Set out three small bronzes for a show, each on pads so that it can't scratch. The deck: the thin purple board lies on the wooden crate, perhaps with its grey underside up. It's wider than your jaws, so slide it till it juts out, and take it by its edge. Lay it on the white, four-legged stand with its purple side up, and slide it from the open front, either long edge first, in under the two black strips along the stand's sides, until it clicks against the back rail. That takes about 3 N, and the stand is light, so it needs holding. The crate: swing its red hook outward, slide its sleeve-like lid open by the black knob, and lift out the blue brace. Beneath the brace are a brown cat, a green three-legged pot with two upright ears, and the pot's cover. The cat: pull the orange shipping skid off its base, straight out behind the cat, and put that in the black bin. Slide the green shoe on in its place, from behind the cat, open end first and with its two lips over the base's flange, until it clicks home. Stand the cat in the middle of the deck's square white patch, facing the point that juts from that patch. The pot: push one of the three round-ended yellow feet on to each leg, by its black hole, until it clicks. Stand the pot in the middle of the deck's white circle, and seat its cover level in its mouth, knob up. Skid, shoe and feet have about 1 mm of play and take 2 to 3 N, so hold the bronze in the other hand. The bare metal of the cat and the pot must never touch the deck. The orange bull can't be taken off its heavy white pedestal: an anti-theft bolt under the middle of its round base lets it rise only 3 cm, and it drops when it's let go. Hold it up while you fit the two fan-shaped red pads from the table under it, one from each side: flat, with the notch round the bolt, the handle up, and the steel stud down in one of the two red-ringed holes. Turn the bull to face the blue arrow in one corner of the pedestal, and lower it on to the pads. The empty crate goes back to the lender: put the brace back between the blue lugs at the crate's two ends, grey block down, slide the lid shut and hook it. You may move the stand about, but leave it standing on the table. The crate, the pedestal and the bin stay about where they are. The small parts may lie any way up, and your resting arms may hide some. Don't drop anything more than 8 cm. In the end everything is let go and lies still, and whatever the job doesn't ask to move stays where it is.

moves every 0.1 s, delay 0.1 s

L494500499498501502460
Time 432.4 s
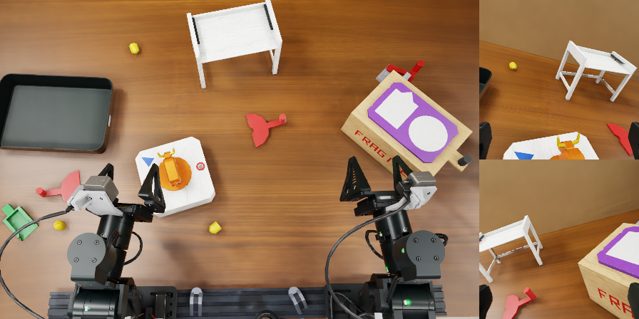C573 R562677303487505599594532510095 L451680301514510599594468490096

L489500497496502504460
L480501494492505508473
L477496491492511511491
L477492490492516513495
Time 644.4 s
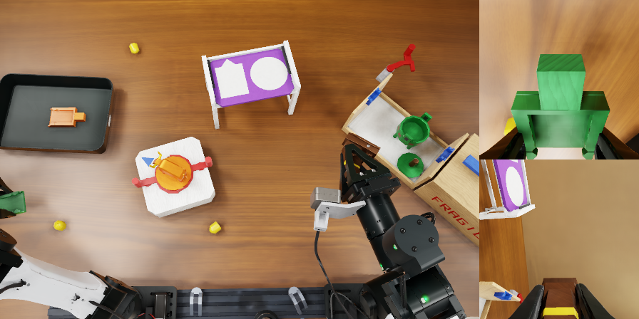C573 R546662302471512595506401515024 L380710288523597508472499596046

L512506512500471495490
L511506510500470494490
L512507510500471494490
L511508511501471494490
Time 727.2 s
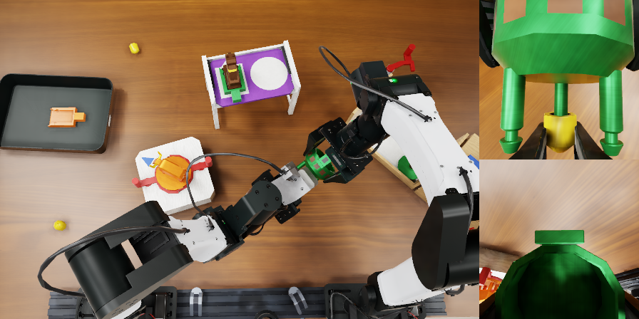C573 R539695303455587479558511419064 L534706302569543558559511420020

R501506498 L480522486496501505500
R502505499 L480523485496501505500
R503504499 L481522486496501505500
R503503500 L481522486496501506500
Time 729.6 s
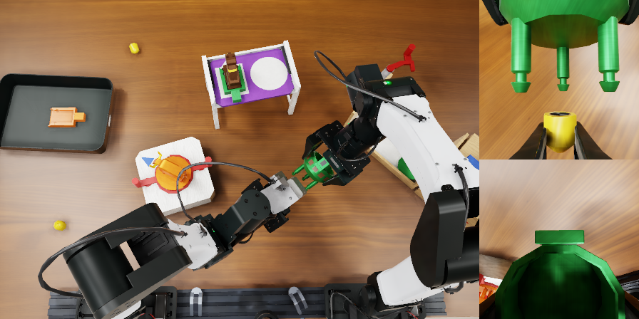C573 R538697303457587477559509420064 L529711298569546556558511419020

R499497501 L499502500
R500498501 L499502500
R500498501 L499502500
R500498501 L500502500
R500498501
R500498501
R500498501
R500498501
hold
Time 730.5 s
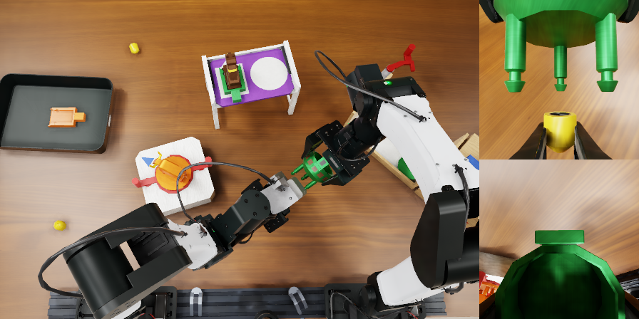C573 R538697303456587478559509420064 L529711298569547556558511419020

hold
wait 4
L505496503500500499500
L510492506500500497500
L512490507500500497500
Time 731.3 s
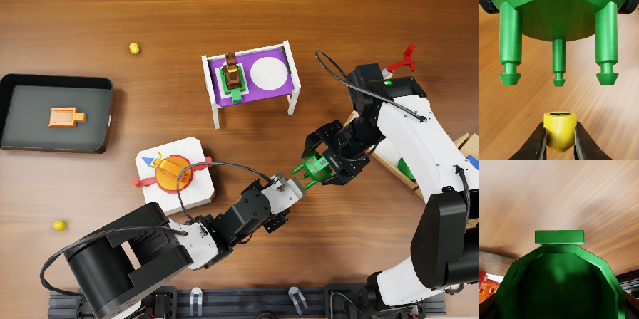C573 R538697303456587478559510420064 L529712297568548556558511419020

L515487509500500495500
L513488508500500496500
L508493505499500497500
L504496502
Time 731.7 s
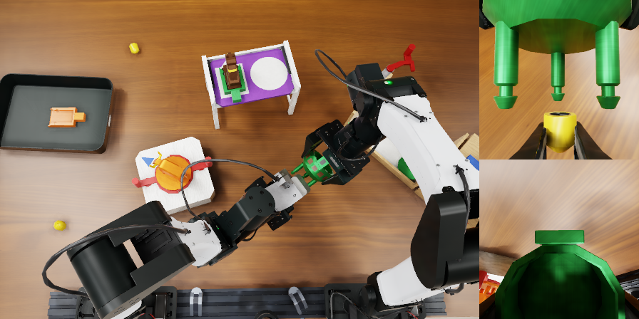C573 R538696303456587478559510420064 L531711299568547556558511419020

L502498501
L502498500
L502497500
L502497500
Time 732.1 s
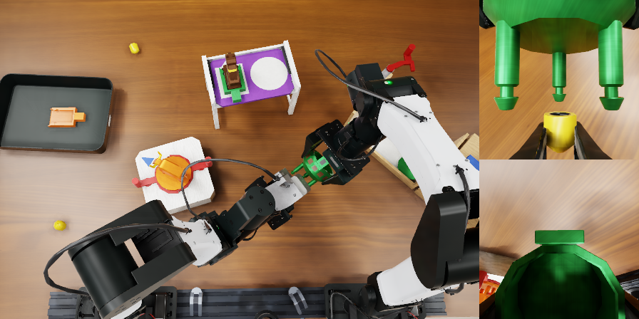C573 R538696303456587478559510420064 L531711299568547556558511419020

L502497500
L502497500
L502497500
L502497500
L502498499
hold
